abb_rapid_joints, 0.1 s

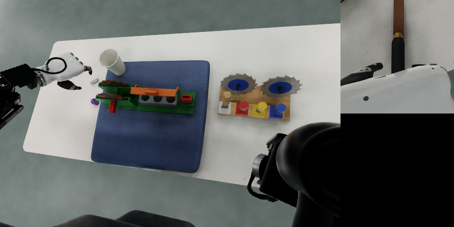R joints 99 -9 -75 105 101 -36 0, 231 -357 43, 38 3 -92, -44 -87 -21, 46, tips -36 111 224, -29 173 204, -40 120 159, -60 125 150, -80 130 142. L joints -76 59 9 -79 110 -10 -13, 463 342 154, -3 -9 -100, 87 -49 2, 55, tips 36 106 226, 29 179 207, 41 123 159, 61 128 151, 82 135 145. Camera 228 -136 745, 22 23 -95, 14 -97 -20
T_ROB_R: MoveAbsJ [99.0,-8.7,-74.9,105.4,101.1,-36.2,-0.4], vmax, fine, tool0;
T_ROB_R: g_MoveTo 45.9;
T_ROB_R: Set_thumb [-35.9,110.8,224.2];
T_ROB_R: Set_index [-29.1,173.1,204.1];
T_ROB_R: Set_middle [-39.5,119.9,158.6];
T_ROB_R: Set_ring [-60.1,124.9,150.0];
T_ROB_R: Set_little [-80.2,129.9,142.0];
T_ROB_L: MoveAbsJ [-76.3,59.1,9.3,-78.8,109.7,-9.5,-12.6], vmax, fine, tool0;
T_ROB_L: g_MoveTo 55.5;
T_ROB_L: Set_thumb [35.6,106.3,226.4];
T_ROB_L: Set_index [29.2,178.9,206.7];
T_ROB_L: Set_middle [41.0,122.8,159.3];
T_ROB_L: Set_ring [61.4,127.9,151.2];
T_ROB_L: Set_little [81.8,134.7,144.8];

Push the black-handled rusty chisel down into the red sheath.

T_ROB_R: g_MoveTo 44.0;
T_ROB_R: Set_thumb [-35.9,110.0,224.3];
T_ROB_R: Set_index [-29.0,173.4,204.1];
T_ROB_L: MoveAbsJ [-74.5,59.7,9.7,-76.7,109.0,-7.2,-15.0], vmax, fine, tool0;
T_ROB_L: g_MoveTo 52.5;
T_ROB_L: Set_thumb [35.5,105.5,226.5];
T_ROB_L: Set_index [29.1,179.5,206.6];
